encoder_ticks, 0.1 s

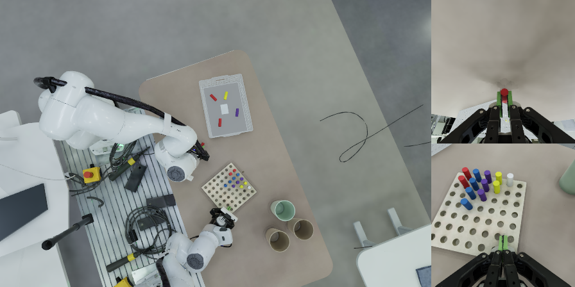R joints 17 1 16 -166 2 205 -1, 421 -151 30, 55 34 -76, 53 -85 0, 0. L joints -52 -3 11 -145 43 137 61, 398 167 34, 34 29 -89, -70 71 -3, 12. Camera 406 -19 1437, 5 13 -99, 94 -35 0
2241,2056,2228,162,2072,4383,2042,0,1459,2011,2169,401,2542,3608,2744,12

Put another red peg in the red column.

2241,2057,2227,159,2070,4381,2044,0,1468,1973,2196,385,2429,3658,2820,0
